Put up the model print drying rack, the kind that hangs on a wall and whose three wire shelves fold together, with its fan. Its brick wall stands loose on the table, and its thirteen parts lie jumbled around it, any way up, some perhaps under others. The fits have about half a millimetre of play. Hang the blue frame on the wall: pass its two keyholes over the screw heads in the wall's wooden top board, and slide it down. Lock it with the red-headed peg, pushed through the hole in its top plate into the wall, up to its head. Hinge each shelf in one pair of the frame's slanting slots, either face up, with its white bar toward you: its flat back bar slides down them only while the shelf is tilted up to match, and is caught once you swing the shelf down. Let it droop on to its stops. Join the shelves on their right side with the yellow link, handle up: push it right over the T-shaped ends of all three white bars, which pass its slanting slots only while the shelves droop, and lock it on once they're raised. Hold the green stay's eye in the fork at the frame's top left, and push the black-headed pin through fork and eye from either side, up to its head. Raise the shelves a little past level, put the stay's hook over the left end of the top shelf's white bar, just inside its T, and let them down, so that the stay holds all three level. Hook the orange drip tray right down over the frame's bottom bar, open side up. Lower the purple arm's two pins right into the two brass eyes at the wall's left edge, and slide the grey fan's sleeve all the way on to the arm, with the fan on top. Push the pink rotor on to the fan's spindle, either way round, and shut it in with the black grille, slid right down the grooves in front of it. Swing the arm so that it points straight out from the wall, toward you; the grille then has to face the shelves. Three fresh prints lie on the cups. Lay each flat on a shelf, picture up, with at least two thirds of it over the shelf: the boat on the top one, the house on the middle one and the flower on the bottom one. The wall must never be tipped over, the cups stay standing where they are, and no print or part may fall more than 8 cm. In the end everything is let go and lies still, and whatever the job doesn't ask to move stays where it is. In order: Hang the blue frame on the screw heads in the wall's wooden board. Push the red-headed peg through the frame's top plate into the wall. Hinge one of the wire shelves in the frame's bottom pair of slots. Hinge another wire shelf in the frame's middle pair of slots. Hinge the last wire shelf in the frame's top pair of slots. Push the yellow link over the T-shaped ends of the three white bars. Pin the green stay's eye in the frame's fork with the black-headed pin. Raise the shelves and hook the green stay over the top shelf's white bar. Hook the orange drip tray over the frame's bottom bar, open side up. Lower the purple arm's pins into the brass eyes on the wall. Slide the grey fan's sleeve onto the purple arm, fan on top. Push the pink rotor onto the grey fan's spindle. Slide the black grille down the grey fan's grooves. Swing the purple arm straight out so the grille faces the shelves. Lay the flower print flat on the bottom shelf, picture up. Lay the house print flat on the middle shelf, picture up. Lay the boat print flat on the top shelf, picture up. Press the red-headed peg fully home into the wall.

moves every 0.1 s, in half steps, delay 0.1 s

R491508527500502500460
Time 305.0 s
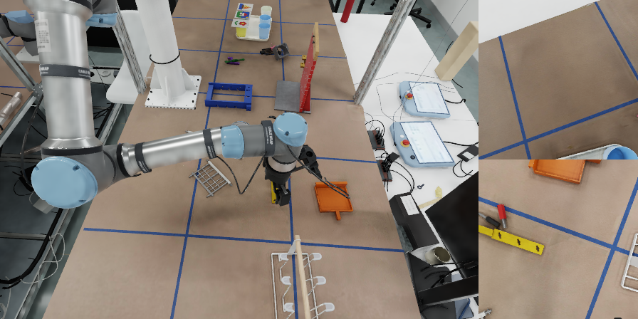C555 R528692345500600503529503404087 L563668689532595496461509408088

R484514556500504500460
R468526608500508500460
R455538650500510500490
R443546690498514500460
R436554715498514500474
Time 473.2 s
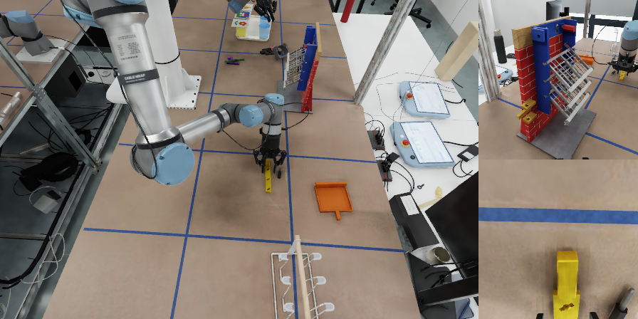C555 R533744397499588453600499497047 L544680592536550421409500458021

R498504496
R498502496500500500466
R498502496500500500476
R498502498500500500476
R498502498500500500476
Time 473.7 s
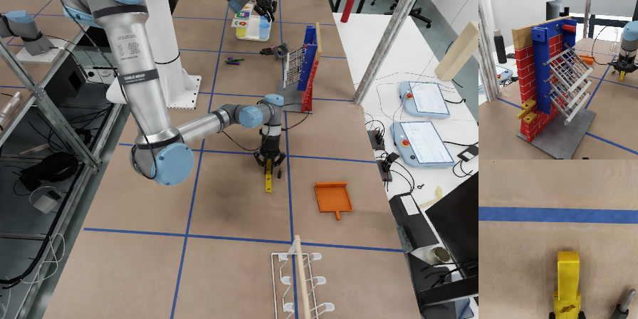C555 R533745396499588453600499497024 L544680592536550421409500458021

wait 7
R498500498
hold
hold
R498484498
R498468498
R498440498
R500414498
R502426498
R500444498
R500466498
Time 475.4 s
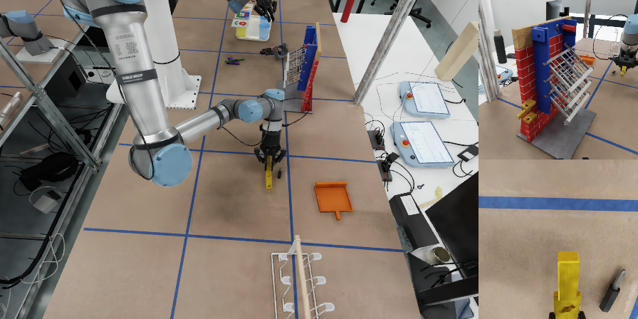C555 R533737396499588453600499497024 L544680592536550421409500458021

R500482498
R500490498
R500494500
R500496500
R500496500
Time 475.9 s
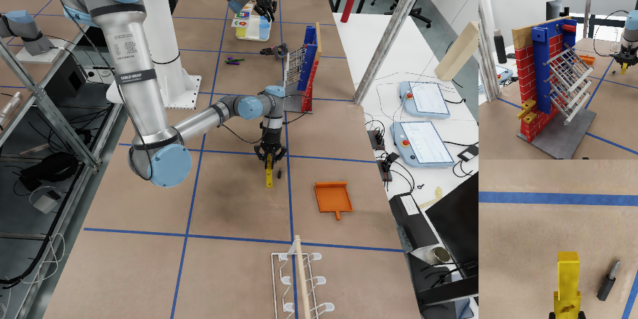C555 R533734396499588453600499497024 L544680592536550421409500458021

hold
hold
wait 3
R507492527513502490490
R516484555526506483490
R527466600549510470490
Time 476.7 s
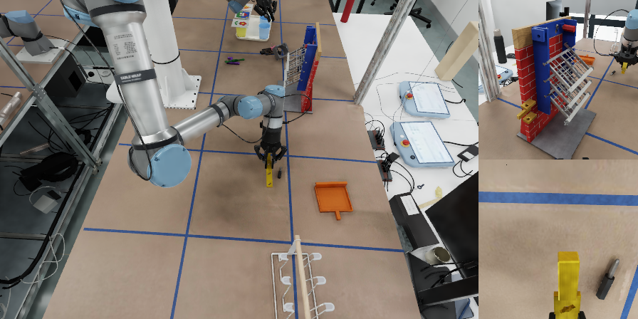C555 R533733397500589454600498497024 L544680592536550421409500458021

R538452637566514462490
R543440664582516458490
R547432682590516460490
R548426692597514465490
R547424696599512469490
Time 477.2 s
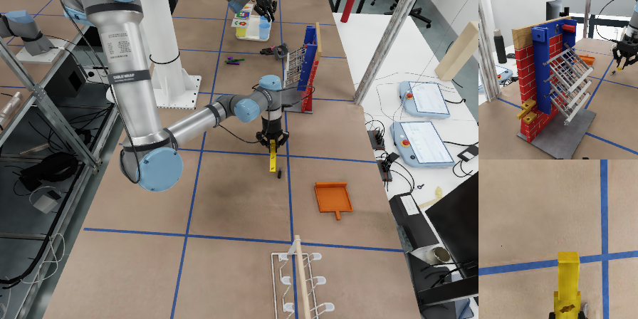C555 R539727417516598486597482486024 L544680592536550421409500458021

R547422696600506476490
R544422694599502483490
R544422694595496489490
R545420696594490493490
R544420694590484498490
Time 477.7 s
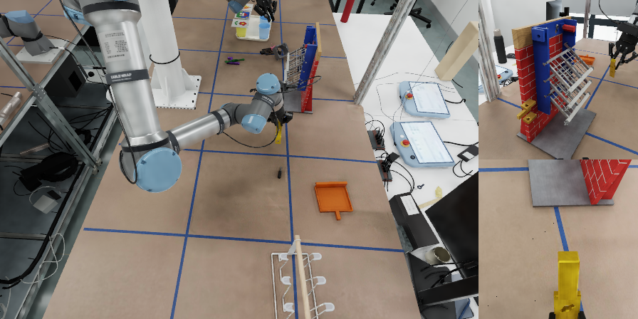C555 R546716447528589535594481473024 L544680592536550421409500458021

R542420694589480502490
R542422692583474505490
R540422693577468507490
R536432675563470507490
R530444658551472506490
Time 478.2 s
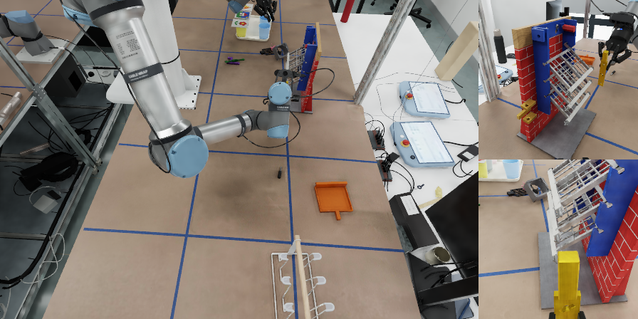C555 R553705476522565573597493477024 L544680592536550421409500458021

R522460624535480504490
R515474597523486503490
R508488572512492503490
R504494552506496501490
R502498536
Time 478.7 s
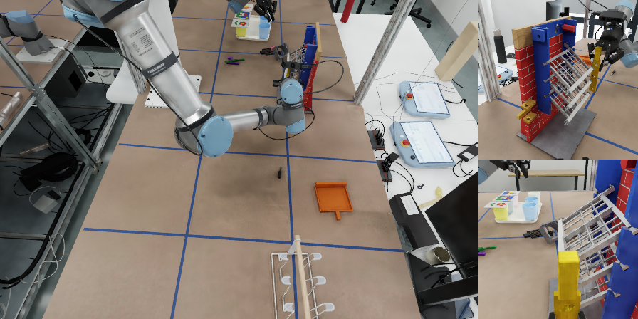C555 R557699494513551585599499486024 L544680592536550421409500458021

R501500524
R500500516
R499502510
R499502508
R501502506
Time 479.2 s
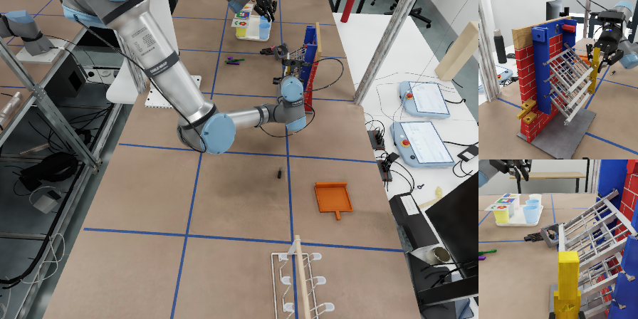C555 R557698497512550586599499487024 L544680592536550421409500458021

hold
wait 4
R500498500
R500498502502500502490
R500498504
R501500506
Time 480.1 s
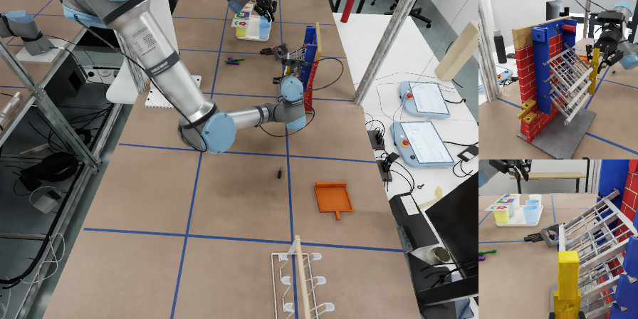C555 R557699498512550586599499487024 L544680592536550421409500458021

R501500506
R501500508
R499500508
R499500508
R501500508
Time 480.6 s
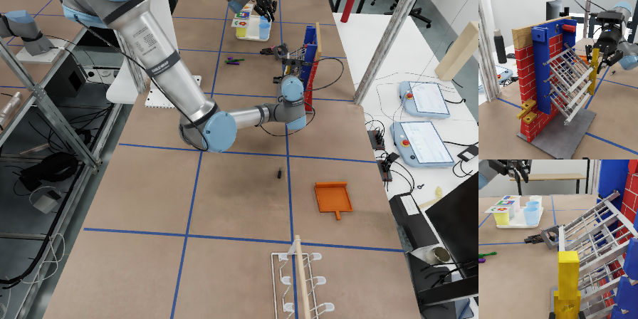C555 R558698499512549586599500487024 L544680592536550421409500458021

R501500508
R501500510
R501502510
R501502510
R501502508
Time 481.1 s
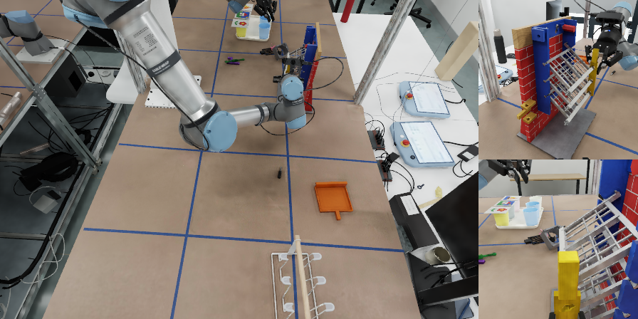C555 R558698500512549586599500487024 L544680592536550421409500458021

R501500508
R501500508
R501500508
R501500508
R501500510
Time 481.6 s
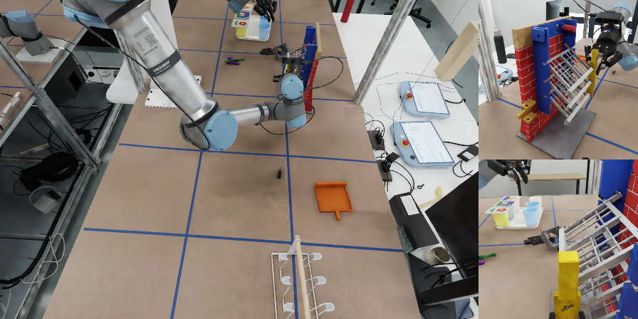C555 R558698501512549586599500487024 L544680592536550421409500458021

R501500510
R501500510
R501500508
R501500508
R501502508
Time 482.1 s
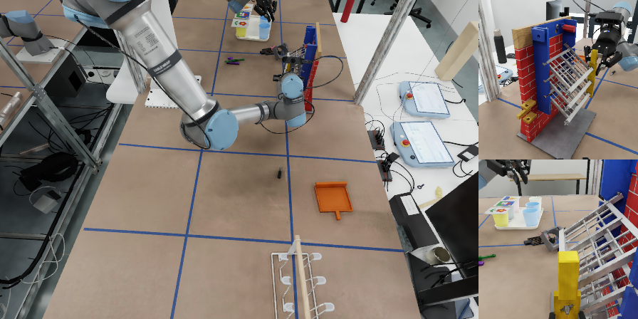C555 R558698503512549586599500487024 L544680592536550421409500458021

R501502508
R501502508
R501500508
R501500506
hold
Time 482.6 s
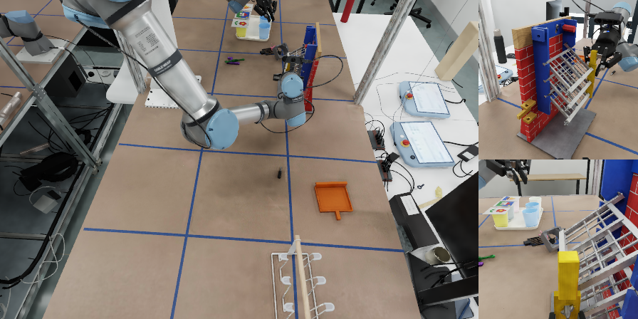C555 R558698504512549586599500487024 L544680592536550421409500458021

hold
hold
hold
R500500500500500500514 L486516502500488514507
R500500498500500500512 L470532503501476528507
R500500498500500500512 L440562507500452552507
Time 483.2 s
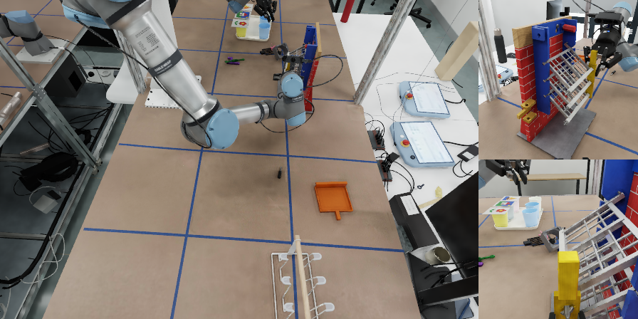C555 R558699504512549586599500487024 L543680592536551422410498457021

R500500498500500500512 L417586510502434572507
R498488478500500500509 L391612512504412588500
R495476460 L371630517507396596500
R492474432496502500500 L353646519511380595500
R492476408492504499500 L341658522514372591500
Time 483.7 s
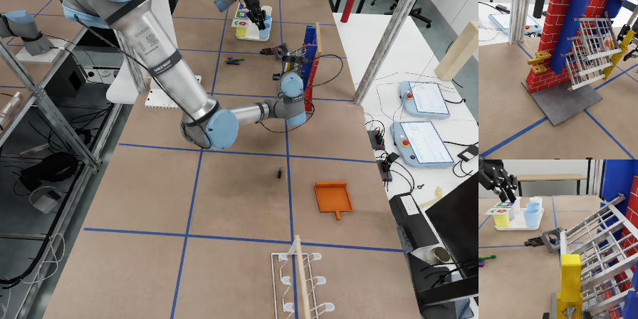C555 R558697503511549586599500487036 L531694593540566437437469428028

R489494387484508500500 L330666525519364578500
R485512371478510499500 L322674528524360566500
R483536349470512497500 L330664527525372545500
R481554331463514496500 L340652526525384529500
R478570309455514497500 L369618519522410514500
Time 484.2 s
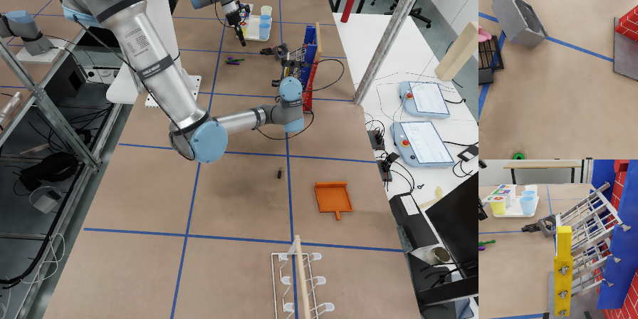C555 R556697486515556581599498483035 L506720596540588474512466407028

R476580291449514498500 L397592514517432504500
R475586277446514500500 L432558508510458501500
R474590270444514502500 L458534505506476499500
R471592266444512506500 L478518502504488500500
R471594266443510509500 L490510501502494500500
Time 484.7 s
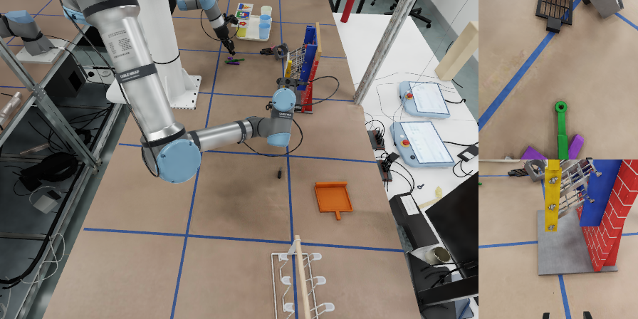C555 R553710456521575563597492477035 L492733598541591495544475414028

R469594264445508512500 L496504500
R469594264445506514500
R469592266448506518500
R467592266448504522500
R470582286454504523500
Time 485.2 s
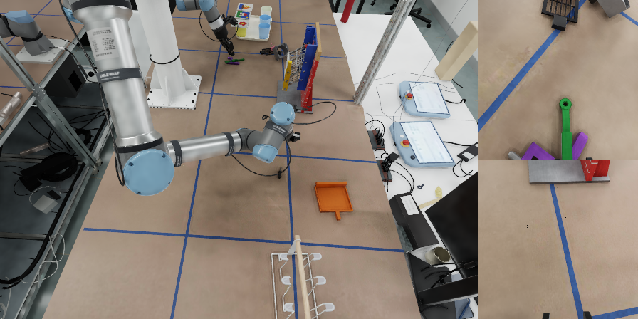C555 R549724421518591538597491476035 L491734598541591496546475415028

R472574306460502523500
R476560344470502520500
R482548377478502515500
R486532417485500510500
R492520449491500507500
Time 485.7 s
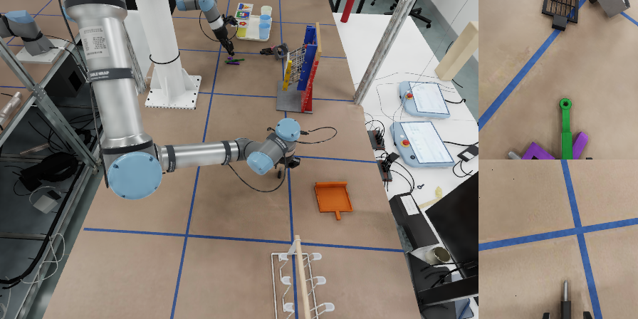C555 R545734395508598520597497476035 L491734598541591496546475415028

R494510468494500505500
R498506482
R499502488
R499500492
R500500496
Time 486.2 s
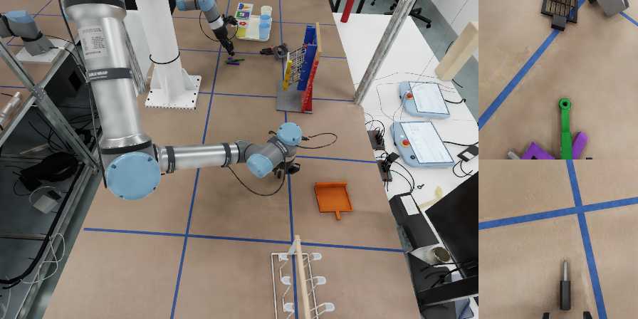C555 R544736391506598517597498477035 L491734598541591496546475415028

hold
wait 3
R503512510500502498500 L509508505504500502500
R504524520 L519516508506500503500
R505534526 L525522509508502503500
R505540530500502498500 L529524509510502503500
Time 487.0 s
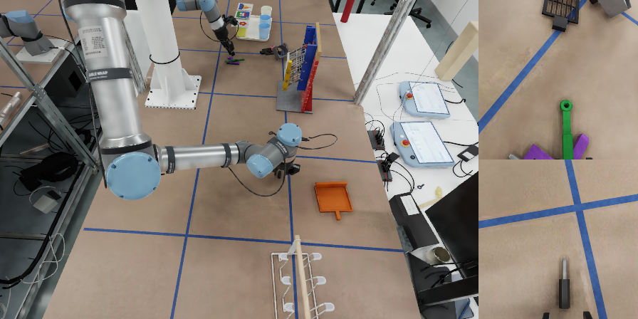C555 R545737391506598516597498476035 L492734599541591497546477414028

R505538526 L525524507508502503500
R504534522 L523524505506502503500
R504530516 L518524502
R503528512 L514524500
R503526510 L512524499
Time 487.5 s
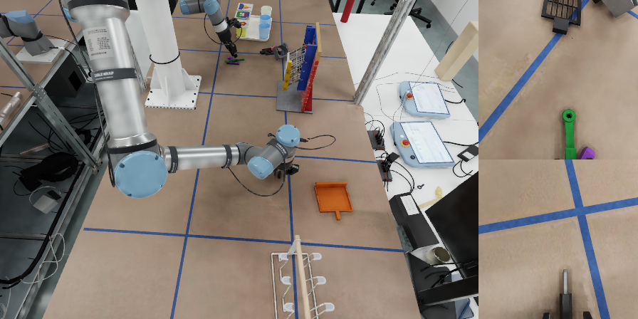C555 R545742394507598516597497475035 L495738600539592500546481413028

R501526510 L512524499
R501520508500500500464 L512524499
R501514506500500500464 L512524499
R501508506500500500464 L512524499
R500504504 L510522497
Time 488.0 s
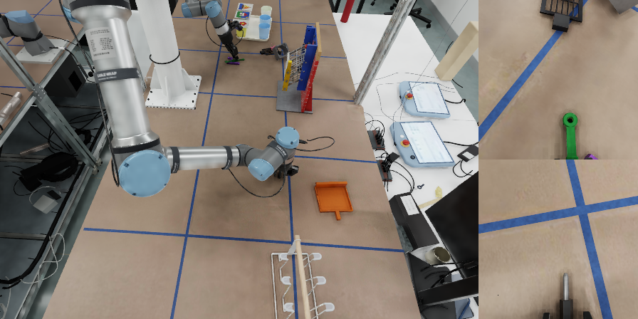C555 R545746394507598516597497475028 L497742600539592501546481413028

R500502504500500500478 L508518497500500500472
R500500504500500500487 L506512497500500500472
R498500502500500500487 L504506498500500500472
R498500502500500500487
R498484500 L502500498500500500483
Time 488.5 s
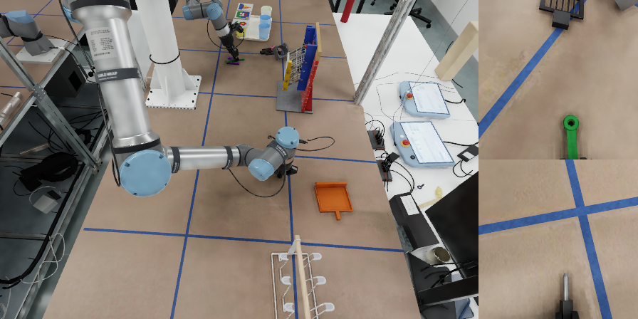C555 R546746395507598516597497474012 L498744600539592501546481413015

R498468500 L500500498500500500488
R498440500 L500500498500500500488
R500416498 L500500500500500500488
R500426498 L498482500
R500444498 L498466500
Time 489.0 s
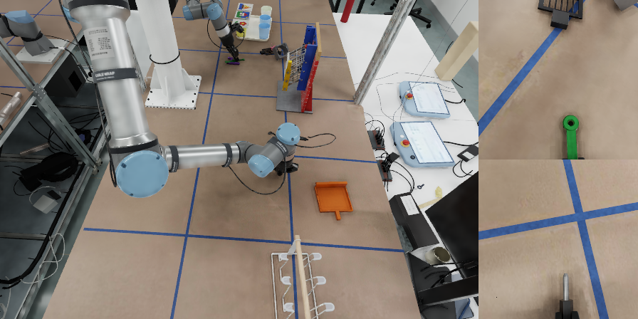C555 R546740395507598516597497474012 L498744600539592501546481413013

R500466498 L498438500
R500482498 L500416500
R500490498 L500428502
R500494498 L500446502
L500468502
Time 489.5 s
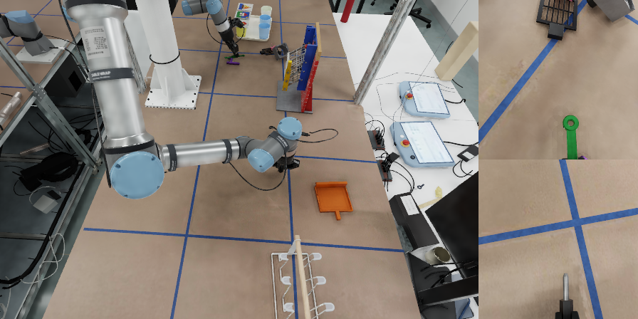C555 R546735395507598516597497474012 L498736600539592501546481413013

L500482502
L500492502
L500496502
hold
hold
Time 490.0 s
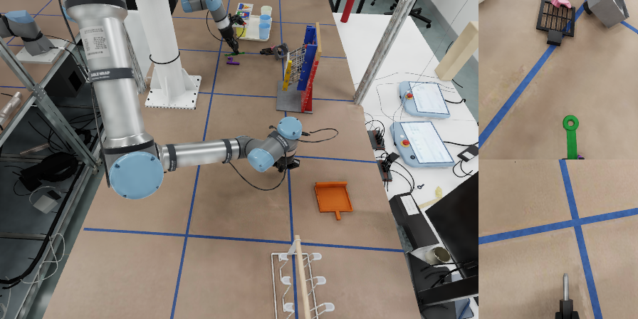C555 R546734395507598516597497474012 L498733600539592501546481413013

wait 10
R497484525503494494490 L516478482490502497490
R496466549507490487490 L532458466477504497490
R492440589512482479490 L560426441461508492490
R490420620517476472490 L581398420445510492490
R490404644518472468490 L598378406434514489490
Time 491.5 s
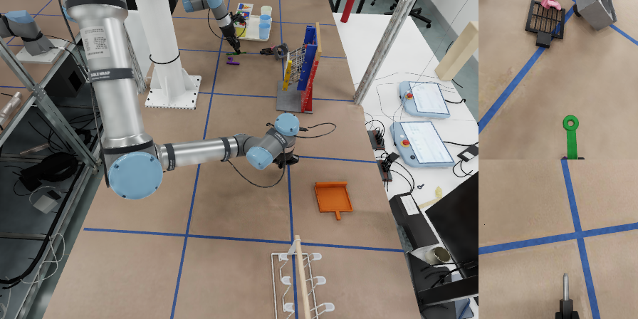C555 R545731400511598519597493478012 L502729596540591493544474414013

R492394660520470465490 L609364397428516488490
R493388668520472465490 L613358395424516487490
R495384672520472467490 L616354390424516487490
R496384674519474470490 L616350388422516487490
R498382675519476470490 L616350388422516487490
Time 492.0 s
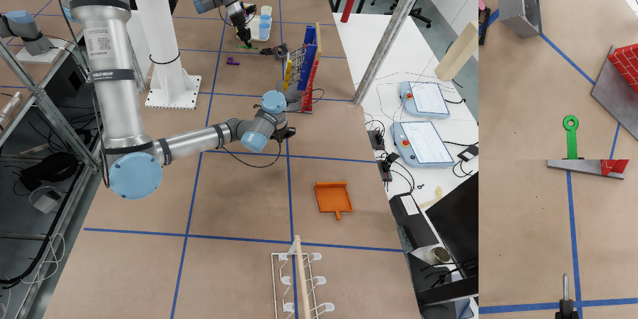C555 R545716424524592531597478491012 L518710580543579457536441427013

R500382677517478472490 L616348390422516487490
R500382677517480472490 L616348390422518487490
R502382677515482474490 L616348392422518487490
R504382677515484476490 L616348392422518487490
R506384676514486478490 L616348392422516487490
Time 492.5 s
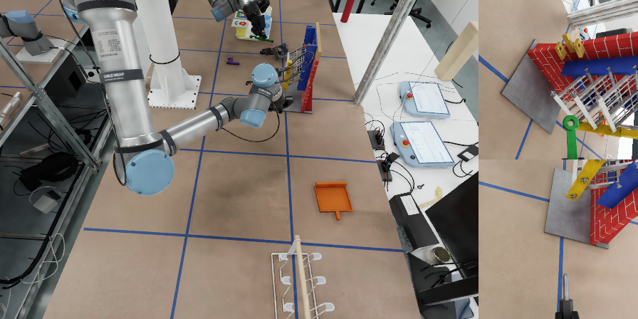C555 R545699450533585542593464499012 L535687563543552426526415455013

R508384676512488481490 L616348392422516487490
R512386678510490483490 L614364404430514490490
R516386677510492485490 L609382415441514491490
R522388677507494487490 L594416441457510493490
R528392678505498489490 L580444461473506495490
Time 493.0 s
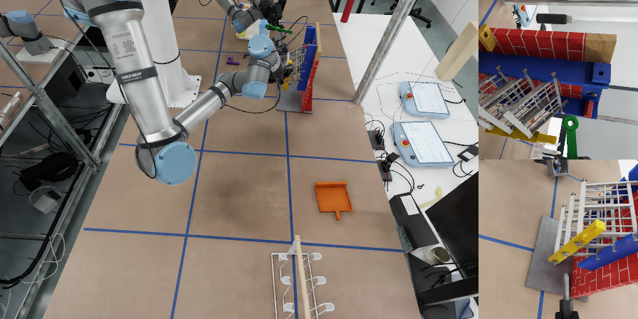C555 R547682477538579549589455503012 L552667547539518410518402488013

R540396677501502494490 L562468477486504498490
R548400676500504496490 L545482487492502499490
R564408672492510501490 L531492492
R578418668487516508490 L522496498
R596434652476524515490 L514498498
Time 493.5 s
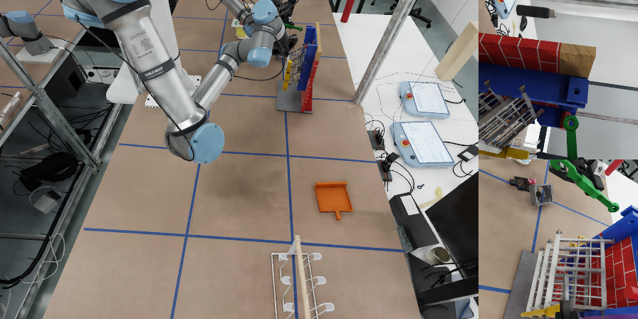C555 R553666503541577549588452502012 L561662543537509408517401497013

R608448637468530522490 L508498501
R606468601463534526490 L504498502
R600484569461534529490
R584496535465530526490
R568504510470526524490
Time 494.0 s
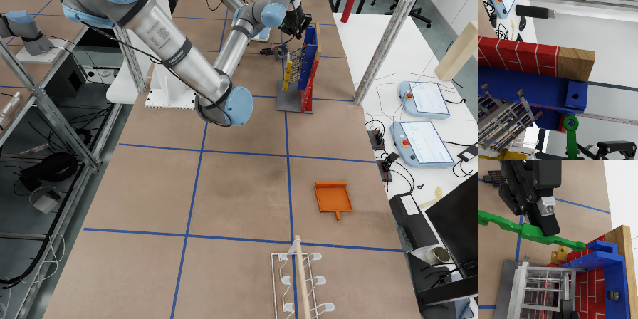C555 R568660522538588530592462495012 L563661543537509407517401497013

R552508496476520519490
R541510489482516516490
R535512486483514514490
R530512484485512512490
R525510491489510509490
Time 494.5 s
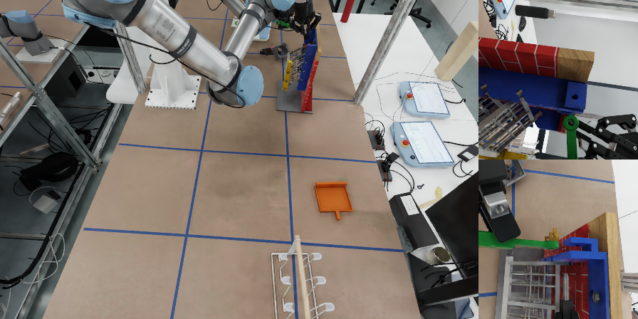C555 R576662522531594515595471489012 L563661543537509407517401497013

R520506500491506507490
R515502506494504505490
R510500513
R507498511
R505498509
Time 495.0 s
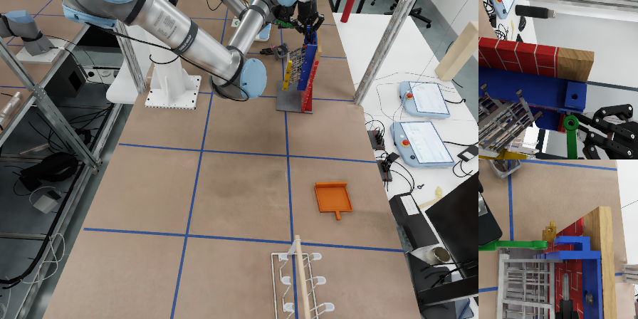C555 R579663522528596509596474487012 L563661543537509407517401497013

R503500508
R503500506
hold
hold
hold
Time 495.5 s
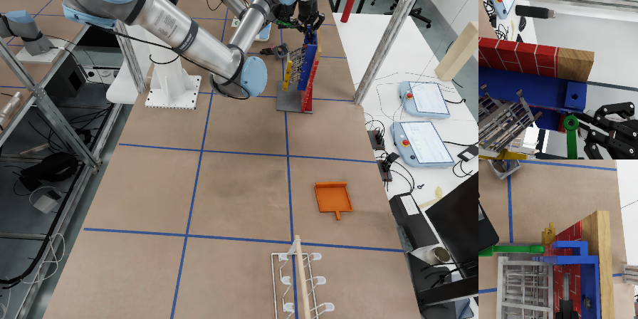C555 R579663523527596509596474487012 L563661543537509407517401497013

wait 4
L502500498
L504500496
L506500495
L506500495
L506500495
L508500497
L508500497
L508498499
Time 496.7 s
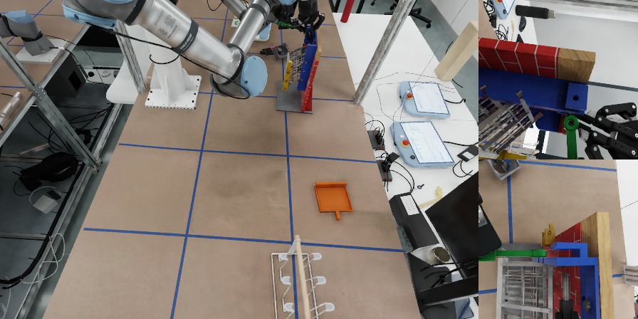C555 R579663524527596509596474487012 L563662542537509408517401497013

L510498499
L510498501
L510498501
L510498501
L510496501
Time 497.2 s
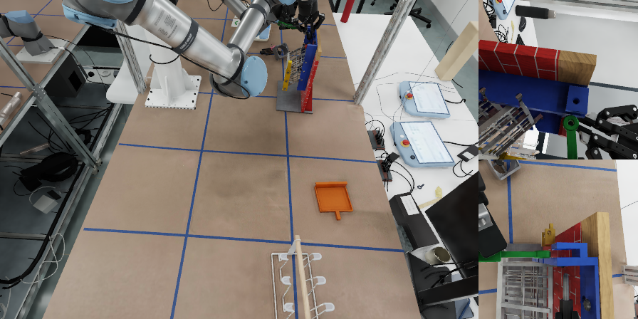C555 R579663524527596509596474487012 L564662542537509407517401497013

L510496499
L510496499
L510498499
L512498499
L500500500
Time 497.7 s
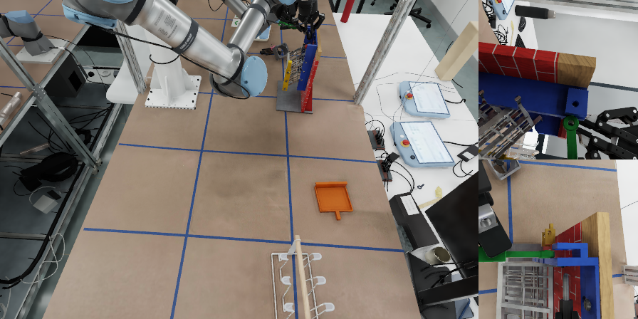C555 R579663524527596509596474487012 L565662542537509407517401497013

L500500500
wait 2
L496500500
L496498502
L496498502
L498498502
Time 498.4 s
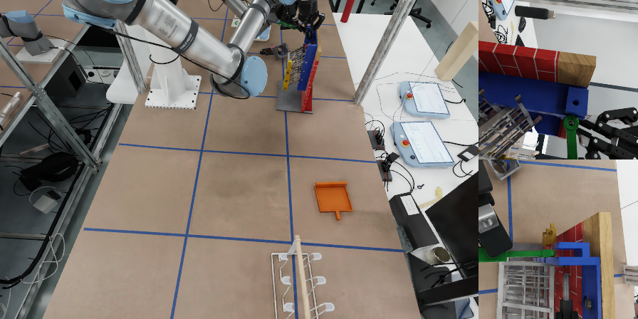C555 R579663524527596509596474487012 L565662542537509407517401497013

L502498500
L506500499
L508500499
L510500499
L510498499
L510498499
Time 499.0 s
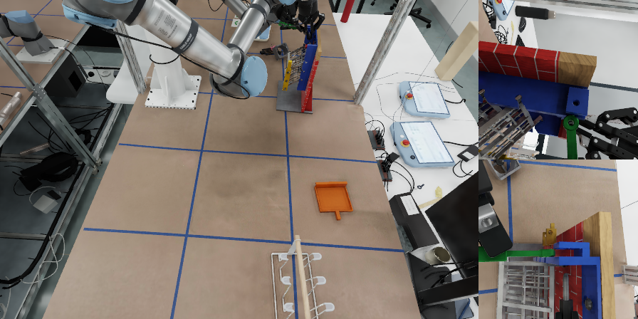C555 R579663524527596509596474487012 L565662542537509408517401497013

L510496499
L510498499
L512498499
L512498499
L512498499
